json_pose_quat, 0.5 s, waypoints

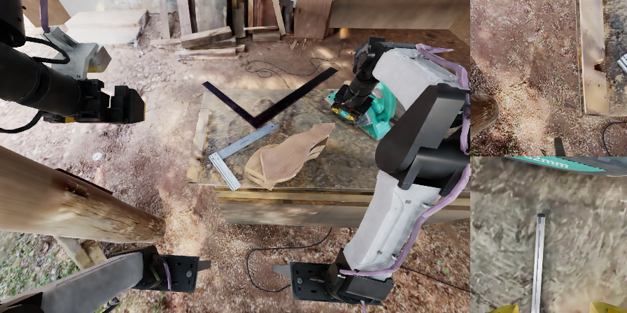R 498 -343 108, 26 -24 -93, -66 -75 0, 32. L 274 270 309, 48 -1 -87, 1 -100 2, 94. Camera 40 9 545, 52 5 -85, 5 -100 -3
{"right": {"position": [0.498, -0.343, 0.108], "rotation": [0.065, 0.920, -0.348, 0.168], "gripper": 0.032}, "left": {"position": [0.274, 0.270, 0.309], "rotation": [0.008, 0.968, 0.006, 0.250], "gripper": 0.094}}

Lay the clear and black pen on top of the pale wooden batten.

{"right": {"position": [0.519, -0.347, 0.073], "rotation": [0.083, 0.898, -0.399, 0.164]}}
